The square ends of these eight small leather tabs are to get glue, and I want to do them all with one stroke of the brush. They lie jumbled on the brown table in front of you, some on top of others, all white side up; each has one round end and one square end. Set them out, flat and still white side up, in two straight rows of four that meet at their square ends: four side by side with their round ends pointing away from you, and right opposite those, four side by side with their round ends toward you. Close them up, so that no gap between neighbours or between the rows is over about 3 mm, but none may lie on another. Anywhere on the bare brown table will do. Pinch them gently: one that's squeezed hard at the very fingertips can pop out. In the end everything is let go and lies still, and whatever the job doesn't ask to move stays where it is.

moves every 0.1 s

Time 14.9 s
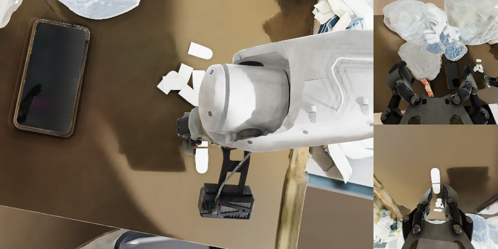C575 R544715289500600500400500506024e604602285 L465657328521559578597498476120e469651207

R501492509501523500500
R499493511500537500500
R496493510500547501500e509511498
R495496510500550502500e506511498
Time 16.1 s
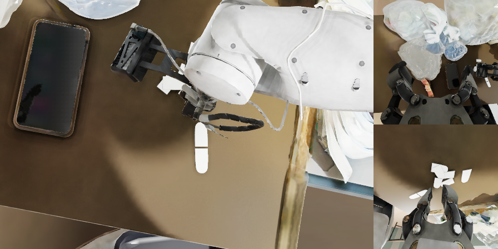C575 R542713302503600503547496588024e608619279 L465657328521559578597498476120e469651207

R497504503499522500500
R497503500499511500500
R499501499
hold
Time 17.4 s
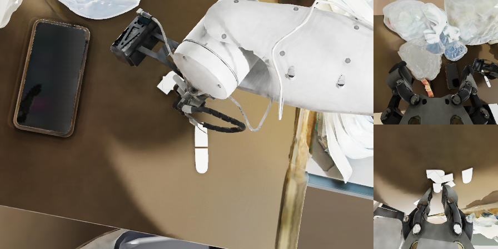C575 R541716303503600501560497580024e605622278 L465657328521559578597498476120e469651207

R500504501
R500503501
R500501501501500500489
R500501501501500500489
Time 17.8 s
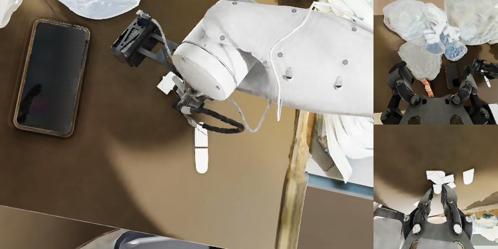C575 R541717303503600502560497580018e605622277 L465657328521559578597498476120e469651207

R500501501501500500493
hold
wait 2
R500496501
R500491501
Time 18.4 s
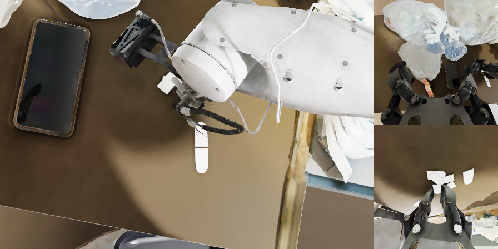C575 R541716303503600502560496580016e605622278 L465657328521559578597498476120e469651207

R500490498499487500500
R499491495499475500500
R500492492499463498500
R500492490499453497500
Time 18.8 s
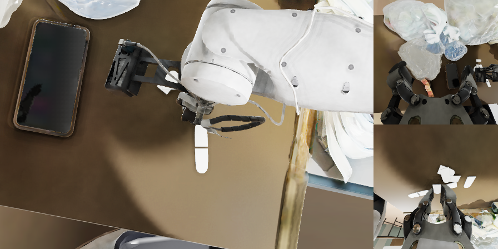C575 R541713300503600501520498598016e606618280 L465657328521559578597498476120e469651207

R499494490500449497500
R498497490500449497500
R499498490501450497500
R499498490502450497500
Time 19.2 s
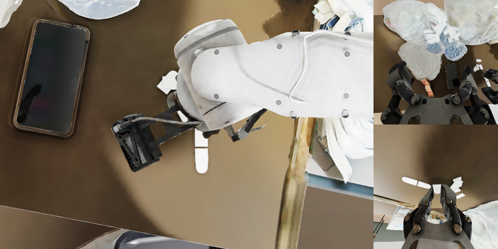C575 R540713296505600505446498584016e603612282 L465657328521559578597498476120e469651207

R499499489502449497500e498491503
R499500488502449497500e498490503
R499503487501453498500
R500504490502456498500
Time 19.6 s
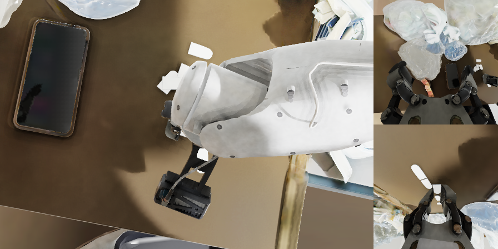C575 R539714292501599511403498526016e602607283 L465657328521559578597498476120e469651207

R501505493502468498500
R502505494502477498500e482478502
R501504498501488499500e482480501
R502502503501496499500
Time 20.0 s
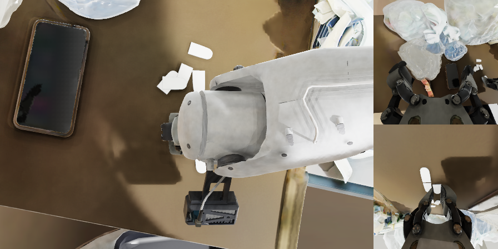C575 R539716289500599512400500498016e597601283 L465657328521559578597498476120e469651207

R501501503
hold
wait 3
R500500499500504498500
R501501498500507496500
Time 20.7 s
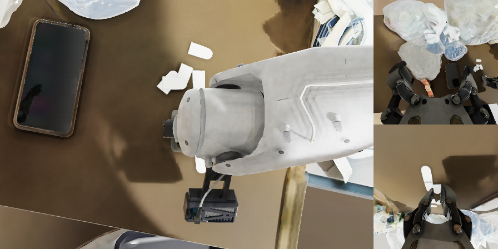C575 R540716290502599513400502502016e596601283 L465657328521559578597498476120e469651207

R499501498500504498500
R498500498e495496499
Re496495500
hold
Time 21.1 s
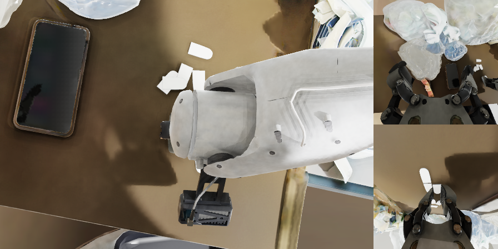C575 R539716289503599513400503504016e594601283 L465657328521559578597498476120e469651207

hold
hold
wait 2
R500500500500500500509
R500500500500500500509
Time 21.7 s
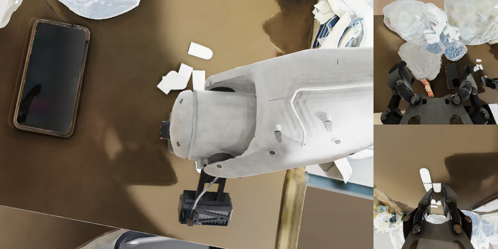C575 R539716289503599513400503504021e594601283 L465657328521559578597498476120e469651207

R500499500500500500506
Re494491500
R500495501e493488500
R501492502
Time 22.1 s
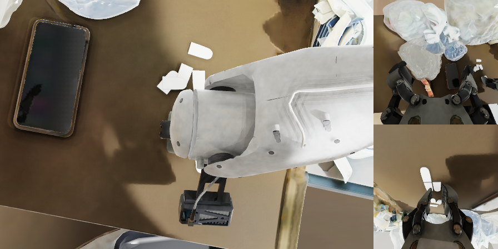C575 R539715289504599513400503503024e593599283 L465657328521559578597498476120e469651207

R499491506499513501500
R497492511499526503500
R494494519500541504500
R492497522499551505500e506517498
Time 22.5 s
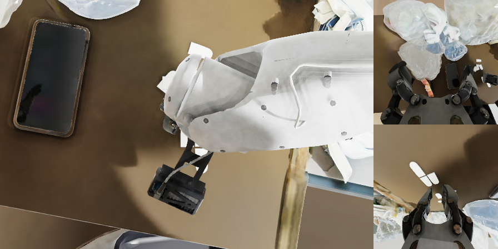C575 R539712295505599510412500548024e596602283 L465657328521559578597498476120e469651207

R491499524500554506500
R493500525501554505500
R494502522502550504500
R494503520502547504500e499527491
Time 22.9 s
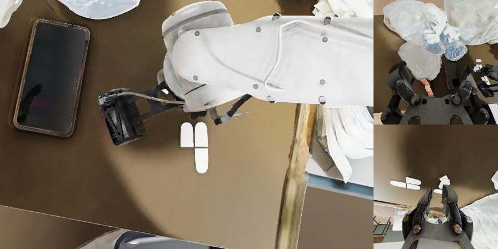C575 R536712305505599509470493595024e596609281 L465657328521559578597498476120e469651207

R494504513501535503500e498524491
R495505507500526502500
R497503503500513501500
R497501499500504501500
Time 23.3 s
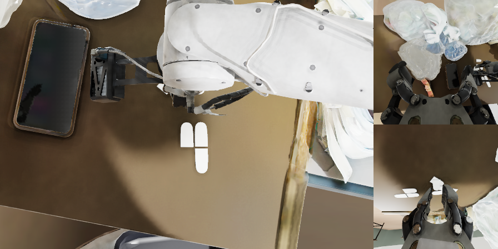C575 R535713308506599508500492600024e595615279 L465657328521559578597498476120e469651207

R498500499
hold
hold
R499504499499500499500
R499508501498500499500
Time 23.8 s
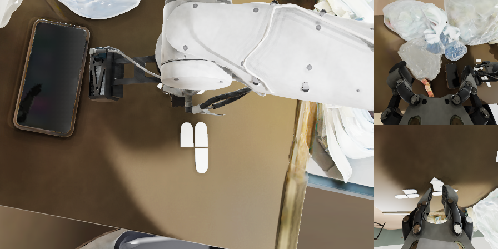C575 R535714308506600507500493600024e594615278 L465657328521559578597498476120e469651207

R499508500
R500507500
R499504499
R499502499
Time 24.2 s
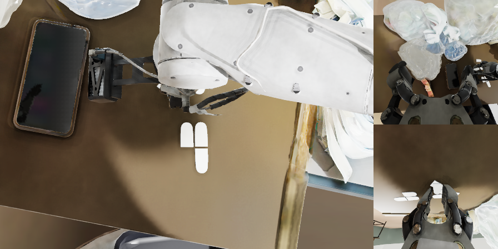C575 R535716308506600506501494600024e593617277 L465657328521559578597498476120e469651207

hold
hold
R500501501500499499489
R500500501500499500489e501506498
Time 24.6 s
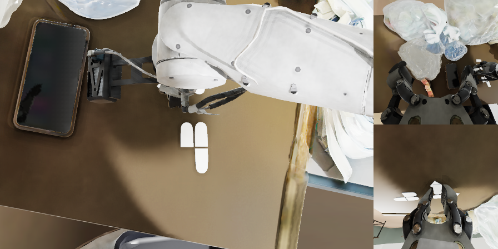C575 R534716308507600507499493600018e592617277 L465657328521559578597498476120e469651207

R500500500500500500493e503506498
R500501498
hold
hold
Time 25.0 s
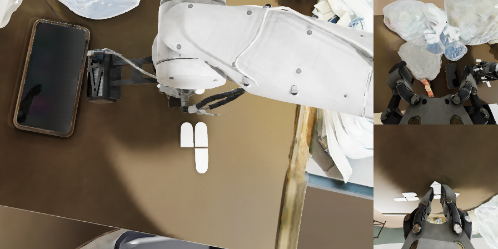C575 R534717308507600506500494600016e593618277 L465657328521559578597498476120e469651207

R501495500
R501491500
R500490497500490501500
R499492493500480501500
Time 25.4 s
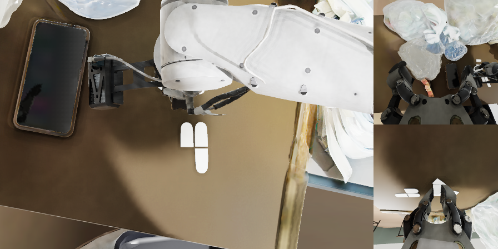C575 R534714306505600506490495599016e595616278 L465657328521559578597498476120e469651207

R500494487499467501500
R500495483498458501500
R501497483499456500500e512493505
R501498483499457500500e509494504
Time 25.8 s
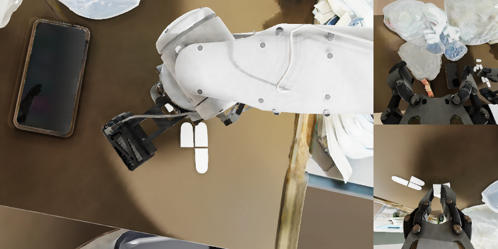C575 R534713299501600505434497575016e599612281 L465657328521559578597498476120e469651207

R500499480497458500500
R501499482498457499500
R501502485499459499500
R500505484499462499500e484478503
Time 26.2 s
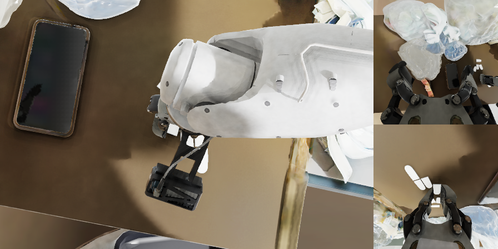C575 R534714291499600501403499523016e599608282 L465657328521559578597498476120e469651207

R500506488499472499500e479476501
R502506496501479498500
R501505501502489499500
R500503501501497500500
